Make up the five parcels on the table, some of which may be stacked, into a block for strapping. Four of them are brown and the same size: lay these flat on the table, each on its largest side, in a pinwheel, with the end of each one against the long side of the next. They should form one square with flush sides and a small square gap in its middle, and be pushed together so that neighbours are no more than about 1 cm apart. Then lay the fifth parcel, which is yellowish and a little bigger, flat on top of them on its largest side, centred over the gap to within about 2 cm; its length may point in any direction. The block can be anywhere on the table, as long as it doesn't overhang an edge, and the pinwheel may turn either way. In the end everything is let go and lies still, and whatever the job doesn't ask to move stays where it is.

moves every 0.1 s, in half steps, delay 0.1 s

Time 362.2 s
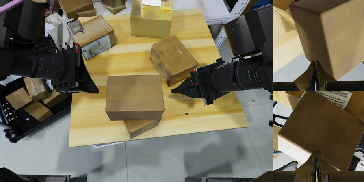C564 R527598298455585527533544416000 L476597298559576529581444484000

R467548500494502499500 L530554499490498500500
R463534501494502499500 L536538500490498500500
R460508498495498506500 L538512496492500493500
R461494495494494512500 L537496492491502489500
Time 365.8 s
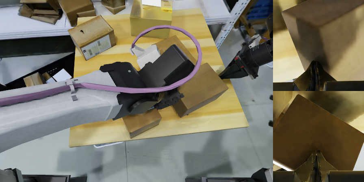C564 R567614318447585504564543437000 L529613301540577550582445519000

R449514494488494524500 L518512524499496488500
R448514492488494524500 L518512524499496488500
R448514492491496525500 L518514524499496488500
R450510491491496525500 L520508522499496488500
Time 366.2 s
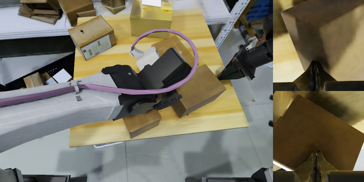C564 R566617319447585504564543437000 L529616302540577550581445519000

R449504489490496523500 L520502520499496488500
R449498489488496524500 L520498520501496489500
R450498488491496525500 L520496520501496489500
R450498488491496525500 L520496520501496489500
R450496488491496525500 L520496520501496489500
R449496489491496525500 L520496520500496487500
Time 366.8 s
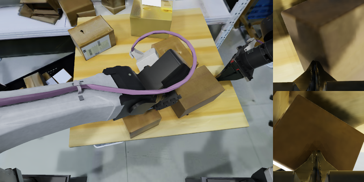C564 R566618319447585503564543437000 L529617302540577550581445519000

R450496491491496525500 L520496520500496487500
R450496488491496525500 L520496520500496487500
R450496488491496525500 L520494520501496489500
R450496488490496523500 L520494520501496489500
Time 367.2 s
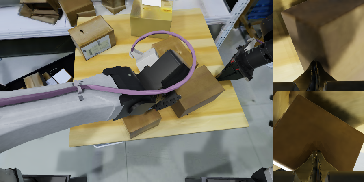C564 R566618319447585504564543437000 L529617302540577550581445519000

R446502509493496523500 L518508529500496487500
R442508527497496522500 L514522540500496487500
R441512531497496522500 L512528541500496487500
R440506527496496524500 L514524537500498487500
R455500517496496518500 L511516524500498490500
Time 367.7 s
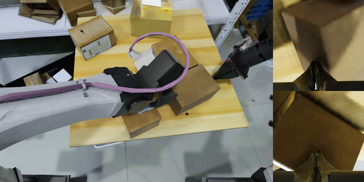C564 R565622323447585504565543437000 L527621305540576551581444520000

R468500515498498514500 L509512518498498494500
R491502517502498509500 L497510510499498498500
R511506524504500502500 L489510506498498501500
R521500530 L485498504499498498500
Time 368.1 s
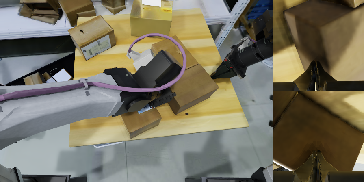C564 R565623324447585504565543438000 L527623306540576551581444520000

R531492534 L482484504500498497500
R530458532508498501500 L485446507502498493500
R528430529513500500500 L489412511504498492500
R521430527516498498500 L491398515511508491540
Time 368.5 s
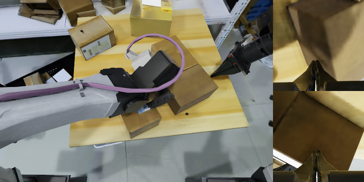C564 R567619325447585502565542437000 L525621304540578549581446520000

R518440524518498496500 L500388520520520487540
R516454521518498496500 L482408509524532494540
R516464518516498498500 L460432498527540502525
R515468516516498498500 L438456485526544508518
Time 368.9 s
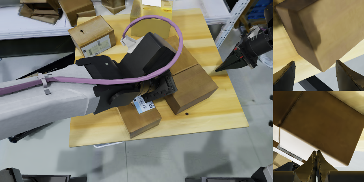C564 R569613327449586504567543439000 L522605305548571551581441505057

R515470516515498496500 L423478476525546513506
R512472516513498497500 L446490483519534511500
R512470516514498499500 L446496483517534509500
R511470517514498499500 L437504478517536509500
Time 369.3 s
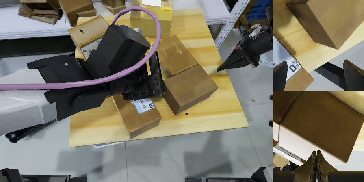C564 R569612326450586504568542440000 L513601301554568549583446485063

R511470517514498499500 L433506479515532509500
R511470517516498498500 L433502476518534506500
R512470516516498498500 L432508472519536508500
R512470516516498498500 L434514473519534508500
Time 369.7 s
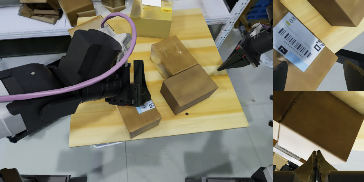C564 R570612326450587504569542441000 L500602296558567545581452466063

R512470516514498499500 L436520474519536508500
R512472516514498499500 L434528470522540508500
R511472517514498499500 L446528473519534508500
R512470516516498498500 L452536474522538508500
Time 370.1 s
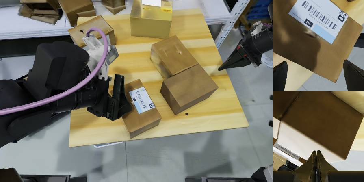C564 R570611326451587505569542442000 L489606291562566542576460449063

R512468516516498498500 L454546473525540509500
R512470516516498498500 L463540478519532508500
R512470516514498499500 L472546484523534510500
R512470516514498499500 L479556489527536509500
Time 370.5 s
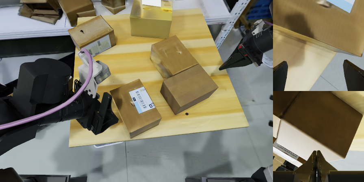C564 R570610326452587506570543443000 L483611288566565538569468435063

R514470517516498498500 L485574491529540515500
R514470517516498498500 L497574492528540516500
R512470516516500498500 L503552498523530513500
R512470516514500499500 L510544503521524511500
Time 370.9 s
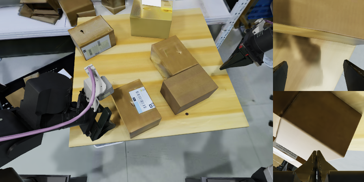C564 R570610326452588506571543444000 L481620287569563537558483420063

R511472514513500497500 L519534508521522507500
R512474516512500499500 L517534509519518508500
R511474514512500499500 L511534507515514509500
R507480512510500500500 L508522504509508505500
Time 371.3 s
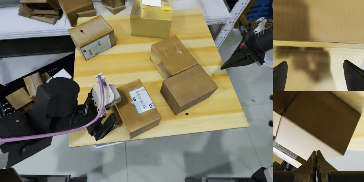C564 R571609326453588507572542445000 L485624289572559537548496413063

R505484509508500501500 L507512502504506505500
R504488505505500504500 L507506499501504502500
R500492500502500503500 L511500501
R499498498501500504500 L512496503500502497500
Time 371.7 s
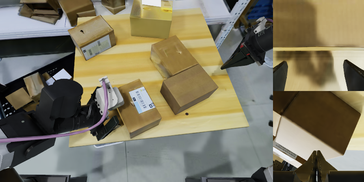C564 R571609326453588507572542445000 L486625289572559536546498411063

R498498497 L514494505
R498498497 L512494506
R497496500 L511496507
R498494501 L511496507
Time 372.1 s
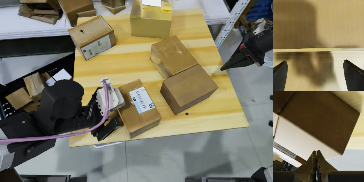C564 R571609325453588506572542444000 L486625289572559536546498411063

R498492501 L511496507
R498492501 L511494507
R500492503 L509494505
R500492503 L509494505
R500492503 L509494505
R500492503 L509494505
R500492503 L508494507
R498492501 L508494507
R498494501 L508494507
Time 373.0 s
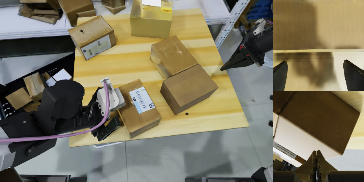C564 R570609325452588506571542444000 L486625289572559536546498411063

R500494500 L508492507
R500496500 L508492507
R500496500 L508492507
R500496500 L508492507
R500496500 L508492507
R500496500 L508490507
L508492507
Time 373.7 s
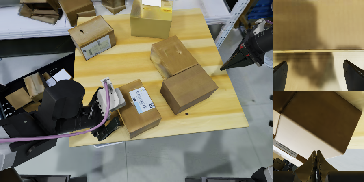C564 R570609325452587506571543444000 L486625289572559536546498411063

L506492505
L505492504
L505492504
L505492504
L505492504
L505492504
L525492516
L545494528
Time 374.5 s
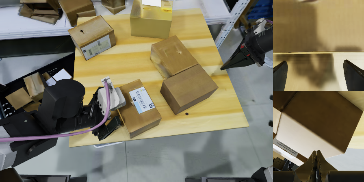C564 R570609325451587506571544445000 L487625290572559536546499411063

L557498534500498500500
L555502535498494501500
L554500537498492501500
L552500538500492500500
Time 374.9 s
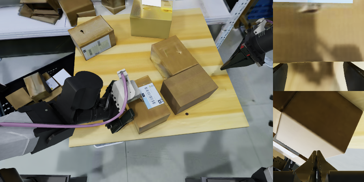C564 R570609325451587506571544445000 L498624296573559535545498411063

L538500529500494500500
L522502518
L499502506
L488504497
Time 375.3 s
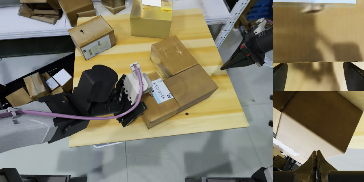C564 R570609325451587506571544445000 L503624299572559537546498411063

L478484492
L470464488502500499500
L461442505503494498500
L460434524502488496500
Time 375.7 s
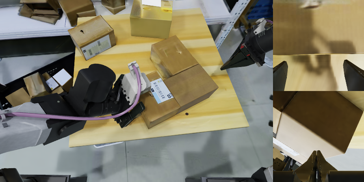C564 R570609325451587506571544445000 L500620297572559537547498412063

L464442535503486498500
L459448552503480498500
L448458561502474499500
L437466572500468500500
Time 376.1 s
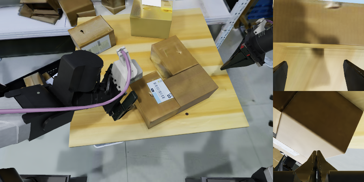C564 R570609325451587506571544445000 L495613302569559542553498415063

L454474551502476499500
L456476554500474500500
L451480561497470502500
L442478578497464502500
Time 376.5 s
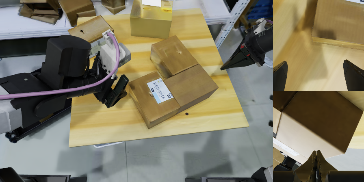C564 R570609325451587506571544445000 L488610311563560550564497423063

L456490557497472502500
L455494556495472504500
L451490561495470504500
L443482580497464502500
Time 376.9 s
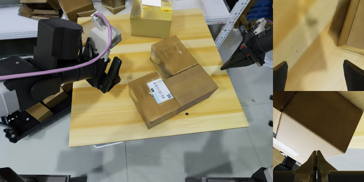C564 R570609325451587506571544445000 L481606321554561558575497434063

L453488560497472502500
L453492560497472502500
L452492565495468504500
L446490580497462502500
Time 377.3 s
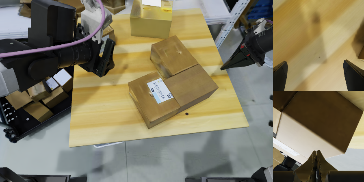C564 R570609325451587506571544445000 L477603330546562564582497443063

L455494560497470502500
L453496560496470501500
L450496566494466502500
L446494580497462502500
